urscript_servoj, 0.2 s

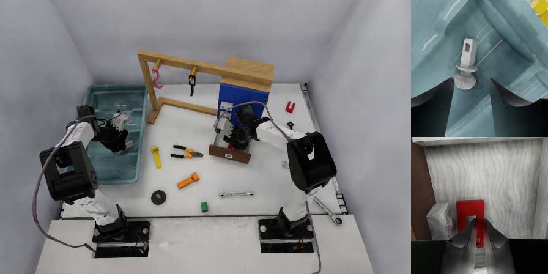R joints 22 102 63 -27 -16 -46, 345 -140 49, 27 41 -87, 93 -35 12, 10. L joints 17 97 63 -37 29 55, 347 354 73, 42 -39 -82, -67 -74 1, 48. Camera -167 10 942, 53 -2 -85, -2 -100 1
servoj([0.3874, 1.7777, 1.1020, -0.4668, -0.2819, -0.7957]) # right
rq_move(227) # right
servoj([0.2945, 1.6892, 1.0994, -0.6494, 0.5110, 0.9569]) # left
rq_move(122) # left

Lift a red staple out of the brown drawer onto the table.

servoj([0.3824, 1.7018, 1.2443, -0.6742, -0.2851, -0.8131]) # right
rq_move(255) # right
servoj([0.3023, 1.6713, 1.1186, -0.6909, 0.5140, 0.9667]) # left
rq_move(120) # left
